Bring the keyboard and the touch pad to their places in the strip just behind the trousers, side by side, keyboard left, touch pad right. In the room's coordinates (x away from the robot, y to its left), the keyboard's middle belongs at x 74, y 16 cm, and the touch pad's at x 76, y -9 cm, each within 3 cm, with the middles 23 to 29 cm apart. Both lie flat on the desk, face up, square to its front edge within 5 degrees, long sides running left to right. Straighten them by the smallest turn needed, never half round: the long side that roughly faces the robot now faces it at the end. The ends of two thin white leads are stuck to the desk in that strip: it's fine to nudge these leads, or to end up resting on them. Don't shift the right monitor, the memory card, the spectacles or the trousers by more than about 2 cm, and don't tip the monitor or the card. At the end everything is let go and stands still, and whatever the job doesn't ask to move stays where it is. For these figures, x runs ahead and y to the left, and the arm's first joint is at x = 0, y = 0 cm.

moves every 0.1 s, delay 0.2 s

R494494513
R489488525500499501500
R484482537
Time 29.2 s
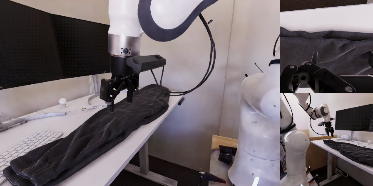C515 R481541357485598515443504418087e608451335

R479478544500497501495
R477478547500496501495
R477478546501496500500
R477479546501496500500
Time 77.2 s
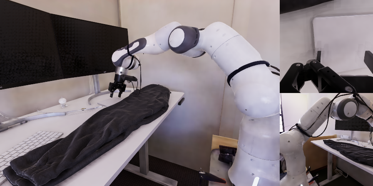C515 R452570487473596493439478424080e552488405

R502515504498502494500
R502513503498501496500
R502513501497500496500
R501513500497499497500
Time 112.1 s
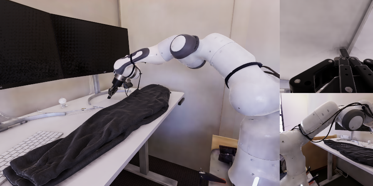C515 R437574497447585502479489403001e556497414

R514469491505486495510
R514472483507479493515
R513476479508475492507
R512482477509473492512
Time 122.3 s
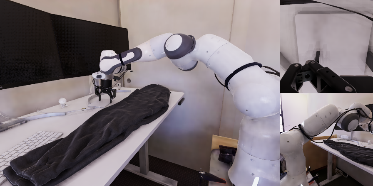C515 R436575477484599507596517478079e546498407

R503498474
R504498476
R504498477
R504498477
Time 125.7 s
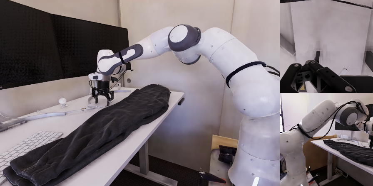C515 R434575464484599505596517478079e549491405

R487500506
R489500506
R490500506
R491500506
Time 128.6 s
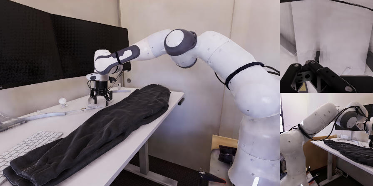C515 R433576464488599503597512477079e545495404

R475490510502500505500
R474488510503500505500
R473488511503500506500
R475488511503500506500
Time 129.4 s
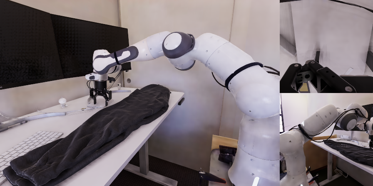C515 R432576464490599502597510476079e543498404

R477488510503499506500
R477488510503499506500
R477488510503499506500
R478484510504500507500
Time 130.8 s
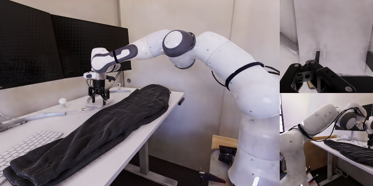C515 R429573461489599504591512461079e542496402

R484482506506511506500
R487485510505506506500
R488486512505504506500
R489488511505503506500
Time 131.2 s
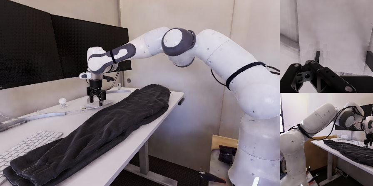C515 R427572458490599507584513447079e541494400

R489491511505502506500
R489490511505501506500
R489489511505501505500
R490487511505501505500
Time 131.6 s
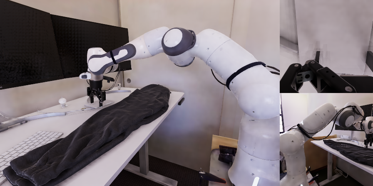C515 R427573458489599508583513445079e541494400

R490486512504501505500
R490486512504501505500
R490486511504501505500
R490486511504501505500
R490486512504501505500
R490486512504501505500
R493487509504501505500
R495489507504501505500
R498490505504501505500
R501491503504501505500
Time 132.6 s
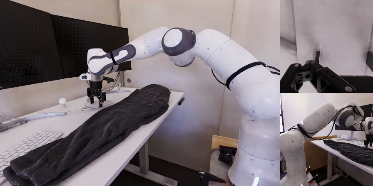C515 R427574458489599508582514445079e541494400

R504492501504501504500
R506493499503500503500
R510485499503502502500
R512479499502504501500
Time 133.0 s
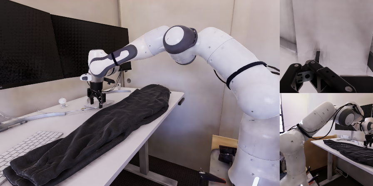C515 R426575457486599509582517445079e543491399

R513468503501508501500
R512457507501511501500
R511454511500517503494
R511456513499521503494
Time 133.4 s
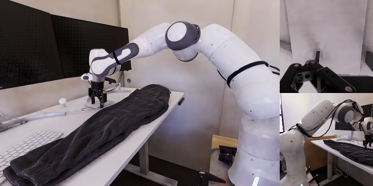C515 R429573456486599510580517442079e545488399

R510463514498524504492
R509469514497526504500
R508472515497526505500
R507473515496526505500
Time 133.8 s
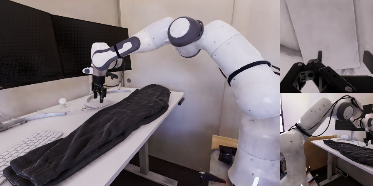C515 R431565459485598510566518427072e547485398

R505472515497526506500
R504471515497526506500
R503470515497526506494
R502470516498527507494
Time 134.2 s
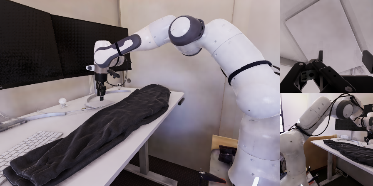C515 R433563462484598509543515411070e548483397

R501470516498527507493
R501470517498526507500
R500470516498526507500
R499470517499526508500
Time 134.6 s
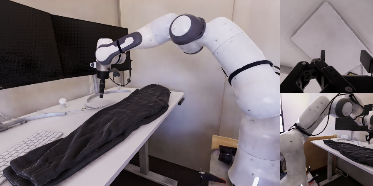C515 R435559465482598508517512402063e549482397

R498470517499526508500
R498471516499526508500
R499471515498526507494
R499471514499526507494
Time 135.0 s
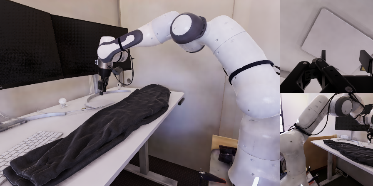C515 R436556469479597509490507401062e550481397

R498471514499526507492
R497470514499526507500
R497474511500518506500
R496477508501511504500
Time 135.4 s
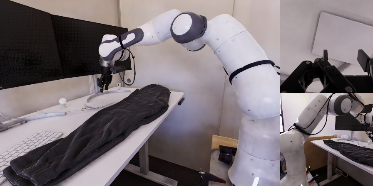C515 R437553472477597511464502407054e551480396

R495480505502505503500
R494481504503502502500
R494482504503501502500
R494481504503500502500
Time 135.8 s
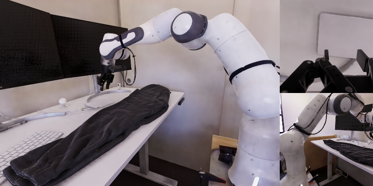C515 R438551474476596512453499412053e551479396

R495483503503500502500
R497488502
R498495501
hold
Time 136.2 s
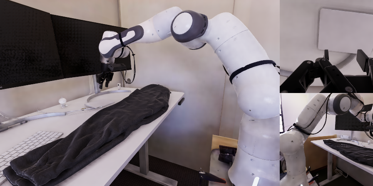C515 R436547474475596514452500412053e551478395

R500503501
R500503501
R499503500
R499503500
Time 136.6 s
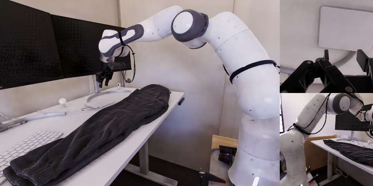C515 R436546475474596515452501412053e551478395

R499503500
R499503500
R499503500
hold
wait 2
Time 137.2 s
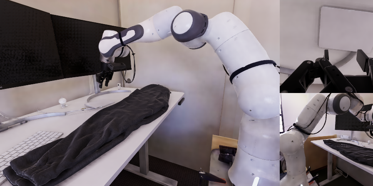C515 R436546475474596515452501412053e551478395

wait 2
R487507500501500502506
R475515501503501505506
R469520502503501506505
R464526503504501507505
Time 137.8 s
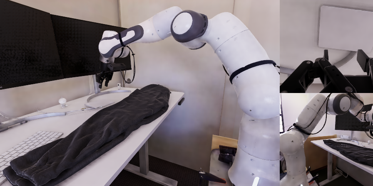C515 R435547475473595515452501412056e550479395

R462528506505502507505
R465524509505502506500
R463523510506502506506
R461522512507502507506
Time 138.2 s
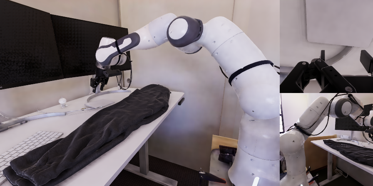C515 R424555473465592517452498412064e546484396

R464520512507503506500
R468523512506502505500
R474523513505502503500
R480519513505502502500
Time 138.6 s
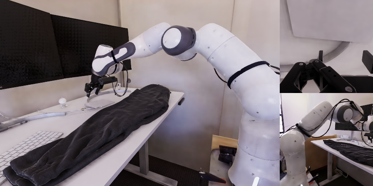C515 R414562474459589521451498413070e541491397

R486517513504502501500
R490514512504502500500
R493512511503501500500
R495510510503501499500
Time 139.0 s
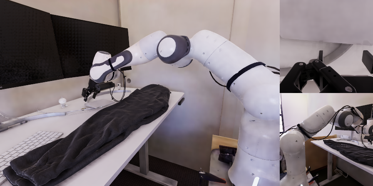C515 R409569475456587522451498413070e537498398

R497509509503501499500
R498507508503501499500
R498507507504501499500
R499508507504501499500
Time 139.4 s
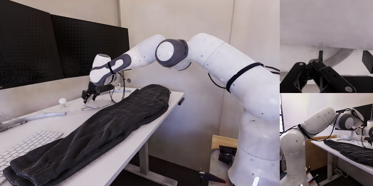C515 R408572475456587522451497413070e536501399

R499508507503501499500
R500506506503501499500
R500503506503501499500
R500501506503501498500
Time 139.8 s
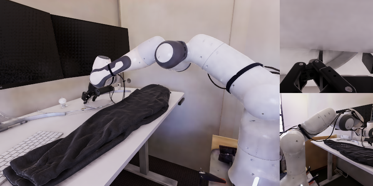C515 R408575476456587523451498413070e536502399

R501500506503501498500
R501500506503501498500
R500501505
R500501503
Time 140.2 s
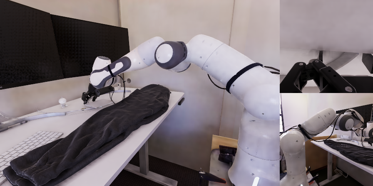C515 R408575476456586524451499413070e536502399

R500501502
hold
hold
hold
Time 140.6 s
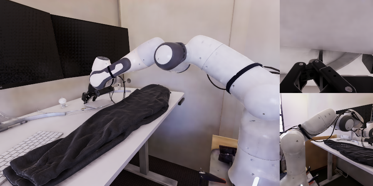C515 R407575477456586526450501413070e535503399

hold
hold
hold
hold
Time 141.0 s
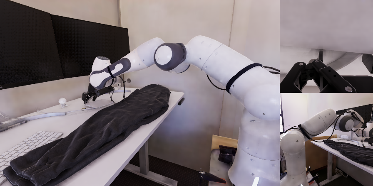C515 R407575478457586526450501413070e535504399

R503499497
R506499496
R510499494
R514499491499500499500
R519499488
R524499486498500498500
R527498486498500497500
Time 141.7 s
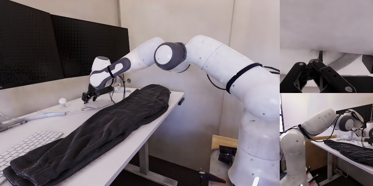C515 R408575477457587526450501414070e535503399

R530498485498500496500
R530498484497500496500
R529498484498500497500
R526499485498499497500
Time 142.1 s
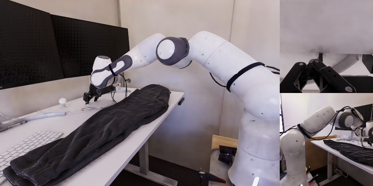C515 R412575475460588525450501414070e537498398

R524499485498499498500
R522500486
R520500487498500499500
R519500487
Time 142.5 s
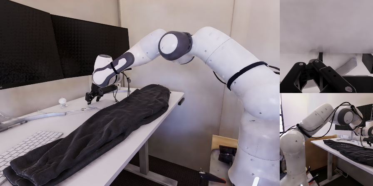C515 R416575473462590524450502414070e539493397

R518500487498500499500
R517499487
R514499489
R512499490
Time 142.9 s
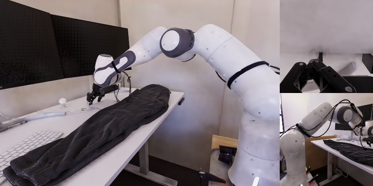C515 R419575472464590523449502414070e541491397

R511499491
R510499492
R510499492
R509500492
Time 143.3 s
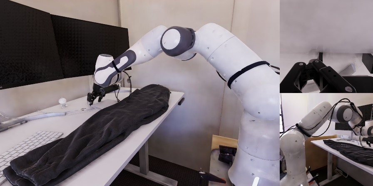C515 R420575471464591523449502414070e541490396

R507503491
R505507491
R503509492
R502509495
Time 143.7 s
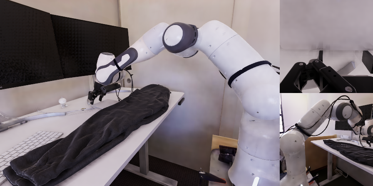C515 R421573471463590523449502414070e543487396

R501509496
R497505498
R494500500
R494487497497499497500
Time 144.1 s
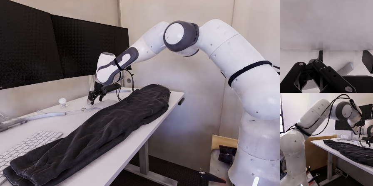C515 R422573470463590523449501414070e544486396

R495474495496499495500
R499459488496498493500
R503446484496496492500
R509439473497492491500
R514437463497489491500
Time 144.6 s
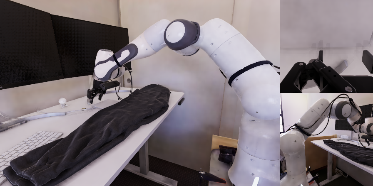C515 R422568466467592519449500414070e544484394

R519439457497487490500
R523441453497486490500
R526443452496485490495
R527444452496485490495
